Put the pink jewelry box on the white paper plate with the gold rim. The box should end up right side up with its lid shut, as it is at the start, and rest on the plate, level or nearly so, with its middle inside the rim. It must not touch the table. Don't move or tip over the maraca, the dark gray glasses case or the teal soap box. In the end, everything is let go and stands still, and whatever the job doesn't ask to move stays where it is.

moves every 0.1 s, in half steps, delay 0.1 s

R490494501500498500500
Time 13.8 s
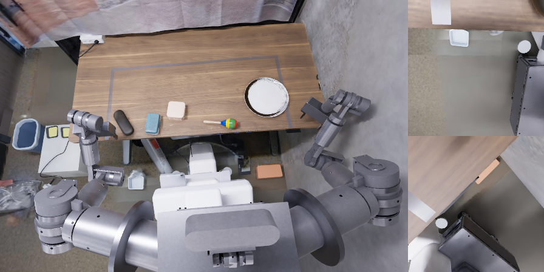C573 R639788358504600501576497435096e630771305 L370785336500600501600500508096e371770284

R482486503502496500500
R455476508506488502500
R431470510508482503500
R405468514510474505500
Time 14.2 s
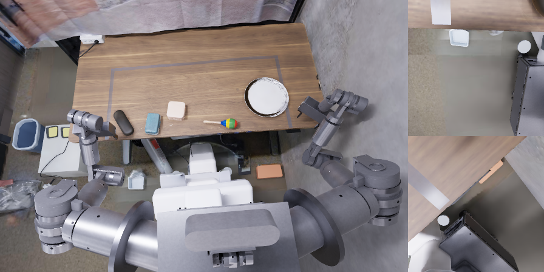C573 R632784359503600504580500440096e626770306 L370785336500600501600500508096e371770284

R384468519513468507500
R374474520515462507500
R372480518517456507500
R370484517519454510500
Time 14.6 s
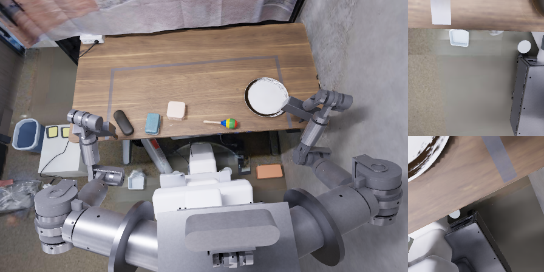C573 R608778362496599514593509463096e614768306 L370785336500600501600500508096e371770284

R370488517519452510500
R370492515519450510500
R372492514519448510500
R374496514521448508500
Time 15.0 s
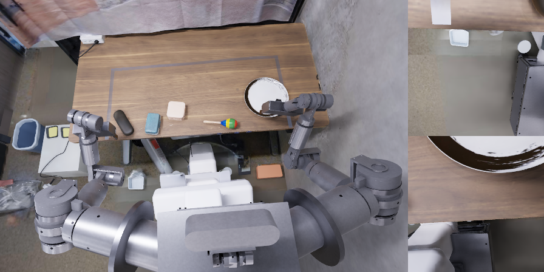C573 R580776367482595525598519502096e603768302 L370785336500600501600500508096e371770284

R376498514521448508500
R379500512519448510500
R380500514519448510500
R380502514521448510500e494496503
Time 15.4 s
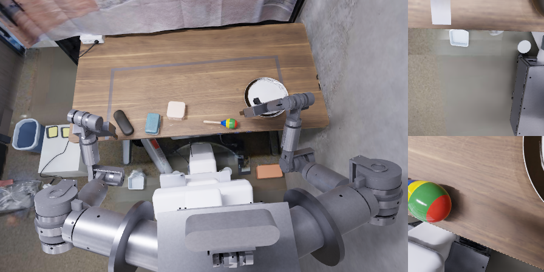C573 R553775370464589529588521543096e598768298 L370785336500600501600500508096e371770284

R378502514521448510500e493494509
R376506514519448508500
R374504514519448508500
R374506514519450510500
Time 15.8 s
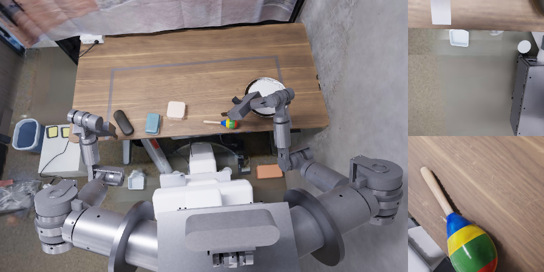C573 R526776373447581525562517577096e595765300 L370785336500600501600500508096e371770284

R372508514519454510500
R372510514517456507500
R372512514515458507500
R384512515514466505500
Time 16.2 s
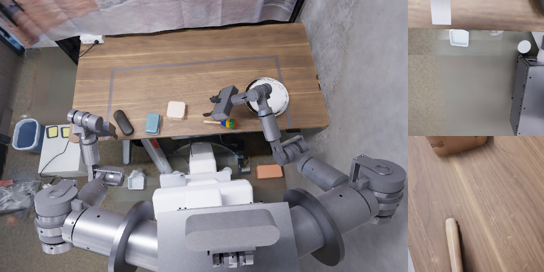C573 R498779377435574515531508595096e589759306 L370785336500600501600500508096e371770284

R397512512512472505500
R417510509508480505500
R435508507506486502500
R457504505504492500500
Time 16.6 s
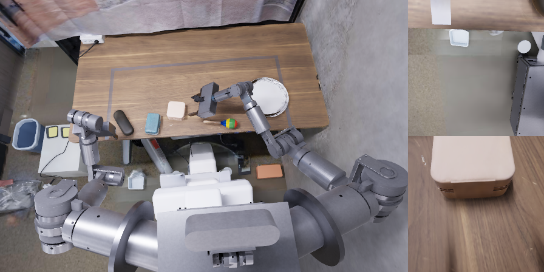C573 R478782379430571508512501599096e581749313 L370785336500600501600500508096e371770284

R474502504502496500500
R488502503
hold
hold
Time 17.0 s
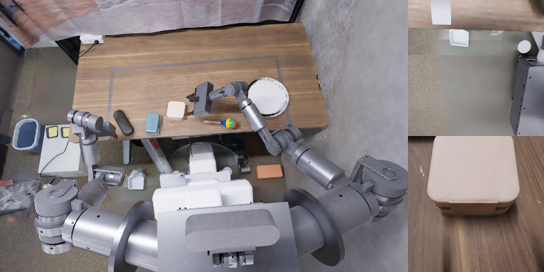C573 R473783380430571506509500600096e578745315 L370785336500600501600500508096e371770284

hold
R498510498
R496520496
R494540496
R492558495
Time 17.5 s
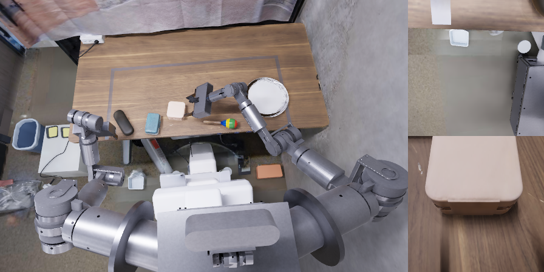C573 R473786379430571507509500600096e578746314 L370785336500600501600500508096e371770284

R488554497
R486546499
R482526501
R480510500
